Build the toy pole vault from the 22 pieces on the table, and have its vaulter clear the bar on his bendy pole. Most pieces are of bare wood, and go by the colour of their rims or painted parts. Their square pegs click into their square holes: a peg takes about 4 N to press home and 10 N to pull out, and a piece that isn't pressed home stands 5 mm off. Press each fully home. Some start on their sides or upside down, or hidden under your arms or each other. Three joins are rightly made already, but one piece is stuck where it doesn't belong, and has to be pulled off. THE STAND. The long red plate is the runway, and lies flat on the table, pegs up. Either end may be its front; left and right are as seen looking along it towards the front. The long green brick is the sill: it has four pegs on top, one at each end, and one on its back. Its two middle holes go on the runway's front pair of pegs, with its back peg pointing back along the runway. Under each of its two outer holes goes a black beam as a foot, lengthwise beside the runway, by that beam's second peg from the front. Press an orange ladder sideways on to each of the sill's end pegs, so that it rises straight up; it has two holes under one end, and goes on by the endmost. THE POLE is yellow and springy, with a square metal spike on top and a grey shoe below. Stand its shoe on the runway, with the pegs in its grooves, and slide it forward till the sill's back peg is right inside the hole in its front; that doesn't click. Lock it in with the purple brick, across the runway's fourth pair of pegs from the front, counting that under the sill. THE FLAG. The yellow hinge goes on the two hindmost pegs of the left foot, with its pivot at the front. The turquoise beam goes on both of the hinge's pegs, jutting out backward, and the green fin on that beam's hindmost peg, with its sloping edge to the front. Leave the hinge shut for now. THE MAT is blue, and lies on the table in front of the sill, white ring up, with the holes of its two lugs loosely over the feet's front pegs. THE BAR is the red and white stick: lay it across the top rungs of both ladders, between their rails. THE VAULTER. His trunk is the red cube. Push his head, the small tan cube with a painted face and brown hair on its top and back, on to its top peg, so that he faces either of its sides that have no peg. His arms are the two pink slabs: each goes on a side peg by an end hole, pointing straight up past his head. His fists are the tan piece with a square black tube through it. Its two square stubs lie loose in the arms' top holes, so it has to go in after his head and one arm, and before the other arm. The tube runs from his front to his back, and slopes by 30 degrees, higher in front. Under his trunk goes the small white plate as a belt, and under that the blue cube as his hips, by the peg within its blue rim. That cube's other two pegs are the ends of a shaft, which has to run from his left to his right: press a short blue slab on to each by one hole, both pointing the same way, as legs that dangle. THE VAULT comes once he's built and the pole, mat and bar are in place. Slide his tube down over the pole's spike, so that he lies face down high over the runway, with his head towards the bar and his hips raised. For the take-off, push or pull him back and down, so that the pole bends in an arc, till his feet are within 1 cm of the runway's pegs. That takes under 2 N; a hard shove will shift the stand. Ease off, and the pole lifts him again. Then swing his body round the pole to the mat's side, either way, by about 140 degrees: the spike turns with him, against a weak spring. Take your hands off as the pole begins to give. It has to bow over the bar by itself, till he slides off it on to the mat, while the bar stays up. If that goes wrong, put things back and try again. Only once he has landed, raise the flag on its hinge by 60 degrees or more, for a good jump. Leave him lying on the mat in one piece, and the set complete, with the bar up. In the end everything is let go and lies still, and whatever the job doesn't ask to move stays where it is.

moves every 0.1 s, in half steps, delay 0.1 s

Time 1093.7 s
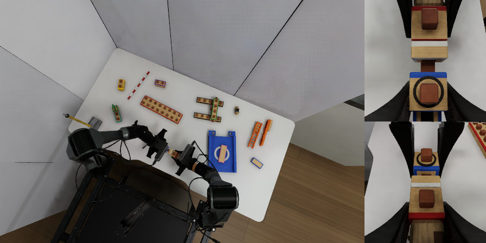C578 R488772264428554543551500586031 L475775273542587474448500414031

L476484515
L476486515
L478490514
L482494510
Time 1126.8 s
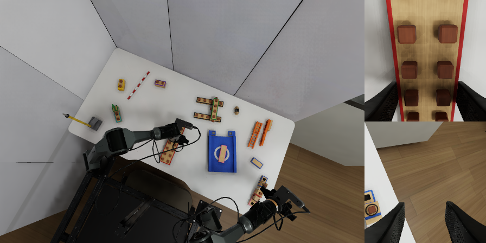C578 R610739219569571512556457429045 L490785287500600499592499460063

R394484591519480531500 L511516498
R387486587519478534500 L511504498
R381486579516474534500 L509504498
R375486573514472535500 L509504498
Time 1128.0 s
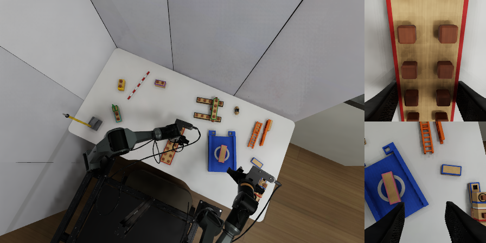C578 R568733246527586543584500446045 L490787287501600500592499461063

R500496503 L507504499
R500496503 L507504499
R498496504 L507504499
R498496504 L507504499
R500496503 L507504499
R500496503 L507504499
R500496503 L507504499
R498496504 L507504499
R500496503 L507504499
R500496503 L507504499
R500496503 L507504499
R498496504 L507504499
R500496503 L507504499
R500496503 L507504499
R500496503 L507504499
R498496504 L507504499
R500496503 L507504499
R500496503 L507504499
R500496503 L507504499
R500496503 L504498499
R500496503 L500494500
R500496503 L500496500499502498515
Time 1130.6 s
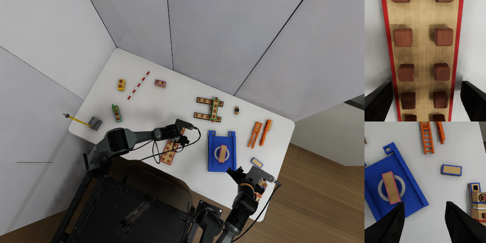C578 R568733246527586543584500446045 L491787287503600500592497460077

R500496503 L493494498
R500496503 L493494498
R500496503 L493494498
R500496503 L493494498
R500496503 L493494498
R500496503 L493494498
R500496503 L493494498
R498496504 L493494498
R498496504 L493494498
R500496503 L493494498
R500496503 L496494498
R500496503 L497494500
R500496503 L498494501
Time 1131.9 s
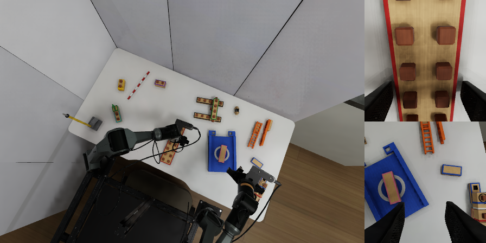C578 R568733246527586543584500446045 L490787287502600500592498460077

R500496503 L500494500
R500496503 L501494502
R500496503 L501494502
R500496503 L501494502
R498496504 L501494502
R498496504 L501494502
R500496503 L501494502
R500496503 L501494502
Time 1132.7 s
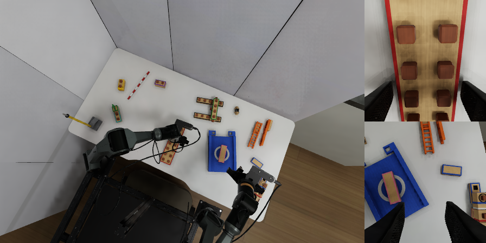C578 R568733246527586543584500446045 L490787287501600500591499460077

R500496503 L504494502
R500496503 L504496502
R500496503 L504496502
R500496503 L504496502
R500496503 L504496502
R521502519502500493500 L501482502
R541510536504502489500 L499468498
R569518565507502481500 L500450500
R588526587508500475500 L500442500
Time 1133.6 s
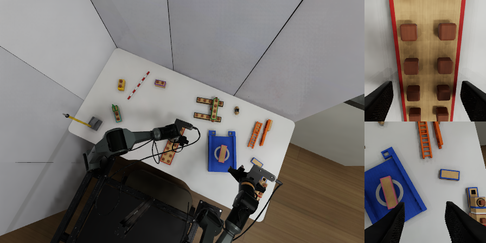C578 R571733248530584544584498446045 L490784287501600500591499460077

R591532606512494471500 L500428500
R585534617516490470500 L499418498
R569536626521484472500 L499442498
R555542632522478476500 L499470498
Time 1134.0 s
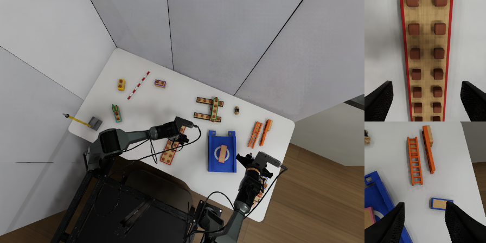C578 R585741264540578548584489447045 L490773287502600500592498460077

R533550633523474480505 L499492496
R517556633525470483505
R496562630528468489505
R481566628527464495500
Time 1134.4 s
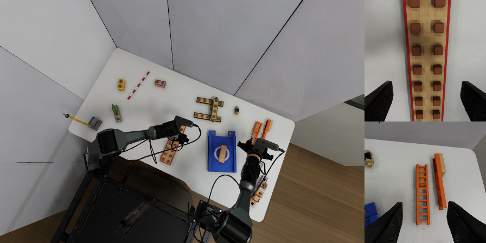C578 R590752284540568561589487457050 L490770287502600500592499460077

R463570622527462501500
R450572617528462505500
R442576611528466511500
R437578604526466512500
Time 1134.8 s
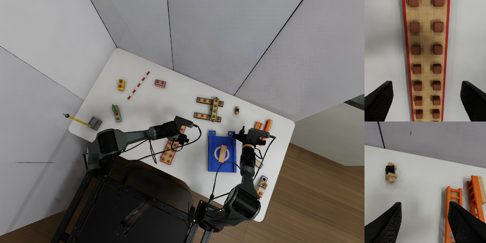C578 R585766302525560576596492474052 L490770287501600500591499460077

R452568597520474511500
R466558590515482508500
R483532560510490505500
R489512530507494502500
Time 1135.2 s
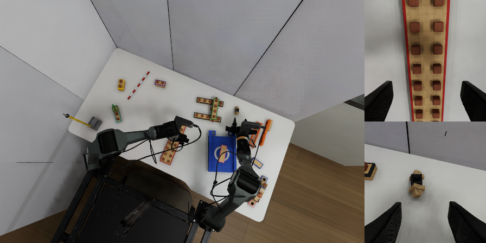C578 R578778316512554583599500486052 L490770287501600500591499460077

R493500514
R495498510
R495500507
R495502507
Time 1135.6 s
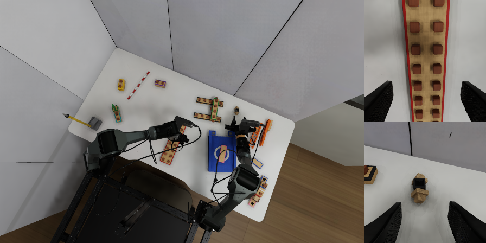C578 R578778318511553584599500487052 L490770287502600500591499460077

R495502507
R495502507
R495500507
R495500507
R495500504
R495500504
R495502504
R495502504
R495502504
R495500504
R495500504
R497500503
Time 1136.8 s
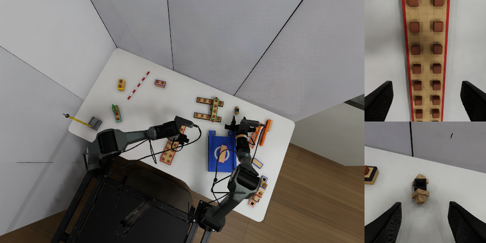C578 R578779318511552585599500487052 L490770287502600500591499460077

R497500503
R497500503
hold
hold
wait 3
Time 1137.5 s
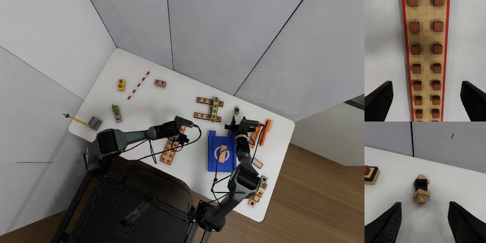C578 R577779319510552585599501488052 L490770287502600500591499460077

R500512521
R499522535
R499524535
R501524528
R505524525
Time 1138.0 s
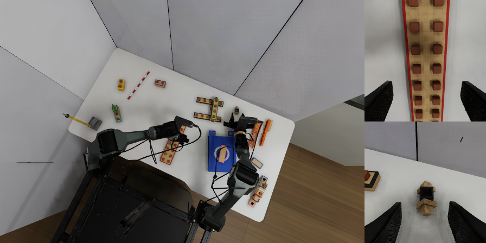C578 R576781324508550586600500490052 L490770287502600500591499460077

R507522520
R507520518
R506516510
R507514508
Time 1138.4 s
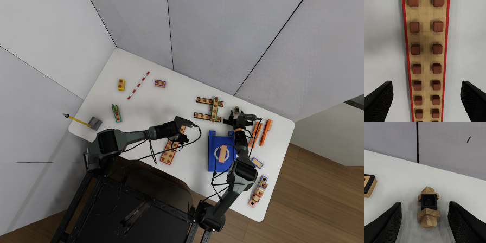C578 R576783328508550586600500490052 L490770287502600500591499460077

R508514506
R508516509
R508516509
R507514508
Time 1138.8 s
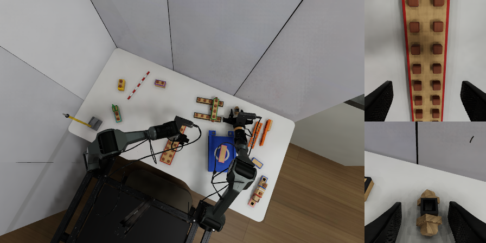C578 R576785331509550586600500490052 L490770287502600500591499460077

R507512502
R506508498
R505508496496504501460
R505506496496504501460
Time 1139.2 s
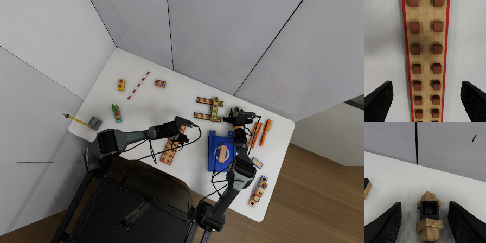C578 R577786332509550586600500490044 L490770287502600500591499460077

R506506495496504501463
R506508495496504501476
R506508495496504501476
R506506495496504501476
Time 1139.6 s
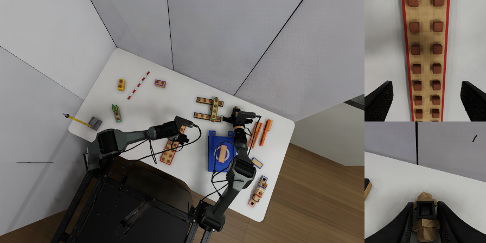C578 R576786332509550586599500490025 L490770287502600500591499460077

R506506495
R506508495
R506508495
R506506495
R506506495
R506508495
R506508495
R506506495
R506508495
R506508495
R506506495
R506506495
R506508495
R506508495
R506506495
R506508495
R506508495
R506508495
R506506495
R506506495
R506506495
R506506495
R506506495
R506506495
R503506495
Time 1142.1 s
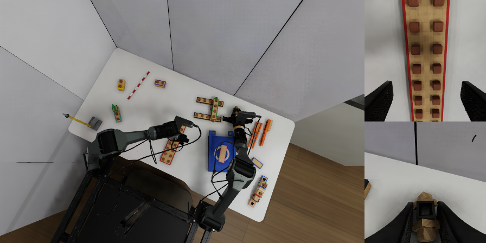C578 R577786332509550586599500489025 L490770287502600500591499460077

R503506495
R502506496
R502506496
R500490497
R500474500500500500490
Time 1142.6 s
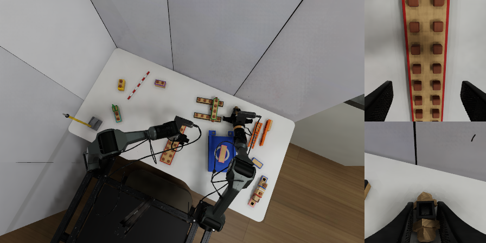C578 R577786332510551586599501489025 L490770287502600500591499460077

R503458497
R505440496500500497490
R527428474492508491490
R552426453483516486490
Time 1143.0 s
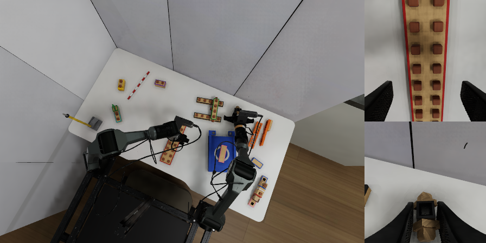C578 R578781331511553584599500487025 L490770287502600500591499460077

R574438423470524484490
R588452400463528482490
R582470384459526486490
R572482378457524490490
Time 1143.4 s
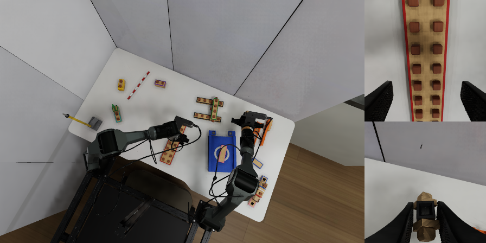C578 R589772319527565571596488475025 L490770287502600500591499460077

R557492370454522495490
R546496363451520498490
R529500356450518503490
R520504351451518508490
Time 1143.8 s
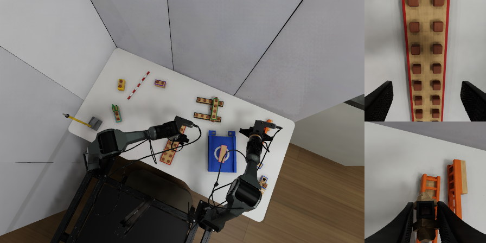C578 R599771298537581546591478466025 L490770287502600500591499460077

R507506349452516512490
R497508349452514515490
R483510351453512519490
R474510353453510522490
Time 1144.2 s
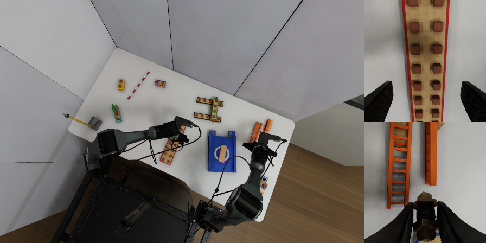C578 R600772273533593518590475463025 L490770287502600500591499460077

R464510354454510526490
R455510356455510531490
R445510357455508534490
R440510359455508536490
